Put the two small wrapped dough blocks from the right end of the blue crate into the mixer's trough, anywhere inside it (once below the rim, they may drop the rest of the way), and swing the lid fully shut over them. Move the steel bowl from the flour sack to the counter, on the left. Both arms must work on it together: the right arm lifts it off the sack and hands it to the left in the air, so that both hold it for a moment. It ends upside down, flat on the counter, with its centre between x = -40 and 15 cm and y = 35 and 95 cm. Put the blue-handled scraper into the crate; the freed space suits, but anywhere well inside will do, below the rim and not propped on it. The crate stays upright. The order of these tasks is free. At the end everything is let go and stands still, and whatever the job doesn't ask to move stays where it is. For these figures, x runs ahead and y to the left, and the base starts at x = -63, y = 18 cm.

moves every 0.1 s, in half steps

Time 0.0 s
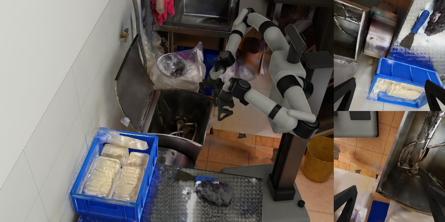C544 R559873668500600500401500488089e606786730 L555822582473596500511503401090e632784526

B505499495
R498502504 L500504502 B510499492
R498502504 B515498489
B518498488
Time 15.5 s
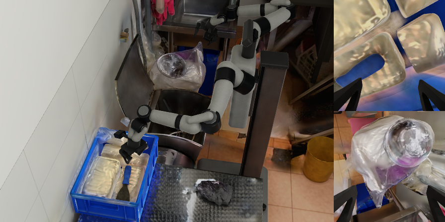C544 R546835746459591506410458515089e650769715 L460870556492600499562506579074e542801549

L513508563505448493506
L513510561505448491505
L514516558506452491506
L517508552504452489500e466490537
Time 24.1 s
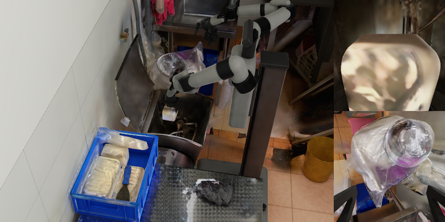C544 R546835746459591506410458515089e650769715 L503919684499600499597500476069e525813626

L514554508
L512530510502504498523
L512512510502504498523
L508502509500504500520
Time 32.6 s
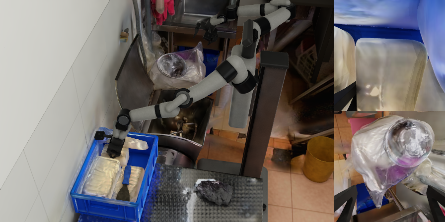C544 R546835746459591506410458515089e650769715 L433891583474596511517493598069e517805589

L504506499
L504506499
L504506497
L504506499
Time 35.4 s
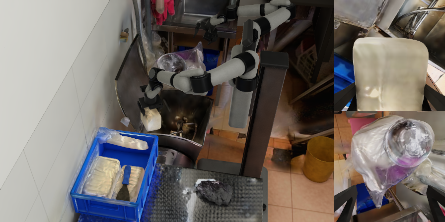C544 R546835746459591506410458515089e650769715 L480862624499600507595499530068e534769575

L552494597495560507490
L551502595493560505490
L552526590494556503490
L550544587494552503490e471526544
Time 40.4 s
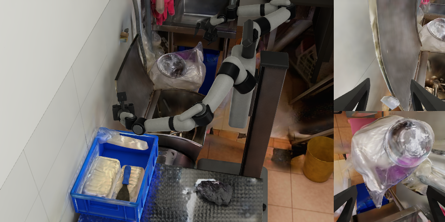C544 R546835746459591506410458515089e650769715 L444843621485527595599498516052e535799558

L476488488520494497500
L488496492510496498500
L495502497
hold
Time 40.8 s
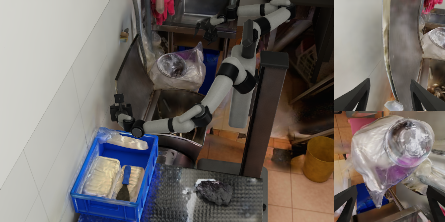C544 R546835746459591506410458515089e650769715 L441842620484522596598497517052e534801558

hold
hold
hold
hold
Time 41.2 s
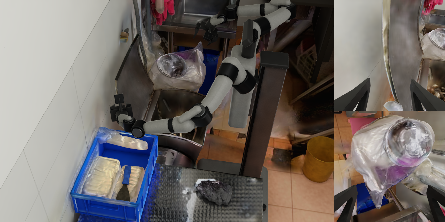C544 R546835746459591506410458515089e650769715 L441842620484521596598496518052e534802559

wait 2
L497504515
L493508532
L489512555500502498500
L487516567
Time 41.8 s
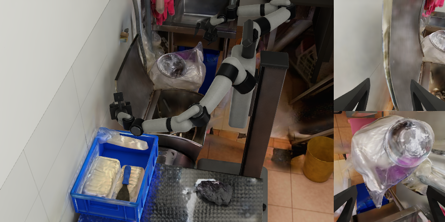C544 R546835746459591506410458515089e650769715 L440844627484520597598495518052e532804561

L490516569
L489510565
L501504540497504505500
L517502525495508509500
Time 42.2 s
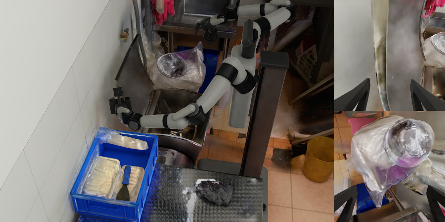C544 R546835746459591506410458515089e650769715 L439846638486519597599496515052e529806566

L541494505491514516500
L559490492488518522500
L580488480485524529500
L596490481484530533500
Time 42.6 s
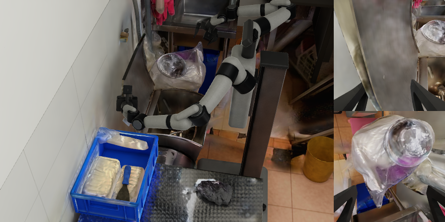C544 R547835746459591506410458516089e650769715 L451844636493524597599513504053e533802560

L605498485484532533500
L605506487483532531500
L606514489485530531500e540480462
L608520493487530531500e540484464
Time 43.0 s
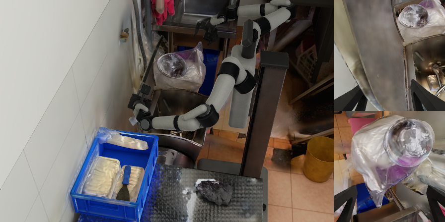C544 R546835746459591506410458516089e650769715 L469843633504533594592536484053e541796552

L608534491491526528500
L607546487490524526500
L606558489490526524500
L603564488490526524500
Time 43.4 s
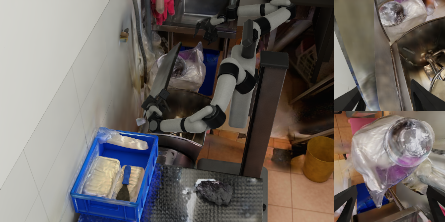C544 R546835746459591506410458515089e650769715 L484848632510538592580552470053e546794548

L597568487492522524500
L595570485492520522500
L585574485493516519500
L580574484495514519500
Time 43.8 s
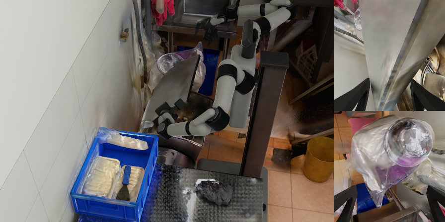C544 R546835746459591506410458515089e650769715 L503862630515544588563564457053e550795546

L569570486497512517500
L561566487497510515500
L549562491499508514500
L543562492499506514500
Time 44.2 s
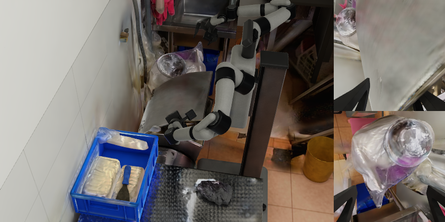C544 R546835746459591506410458515089e650769715 L514874628517547587554569452053e552799545

L536558496500506512500
L530552497502506512500
L522546498502506512500
L520544500502504510500
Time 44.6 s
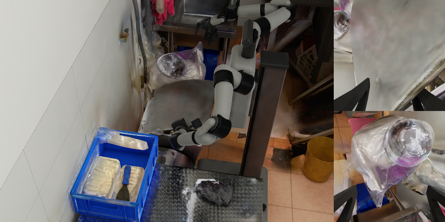C544 R546835746459591506410458515089e650769715 L521886626516549586546573450053e553805544

L514536500500504510500
L511532496500504510500e511530494
L504522491502504510500e513524494
L508516488503502506500
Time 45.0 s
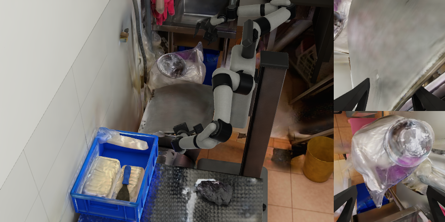C544 R546835746459591506410458515089e650769715 L522893625515550585540576449053e554810544

L507510484
L500506480501502504500
L496504478
L494504479
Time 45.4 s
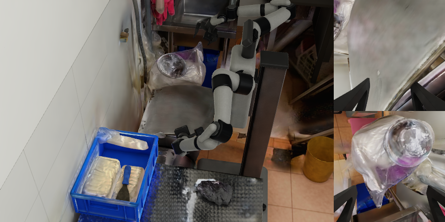C544 R546835746459591506410458515089e650769715 L523894622515549586539577449053e555811543

L492502477
L491500473e511504492
L493498475e512504490
L503504473
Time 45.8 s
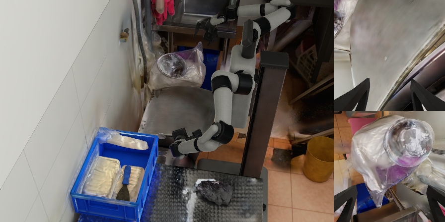C544 R546835746459591506410458515089e650769715 L521894617514549586538578450053e556811543

L511506484
L500504490
L497502492
L497502494
L499500496
L499500496
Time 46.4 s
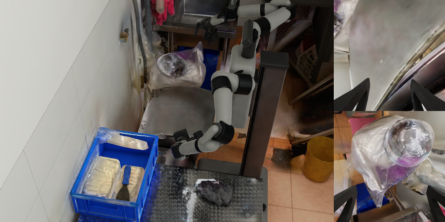C544 R546835746459591506410458515089e650769715 L522895616515549586539577449053e556811542

L499502496
hold
hold
hold
L499482494
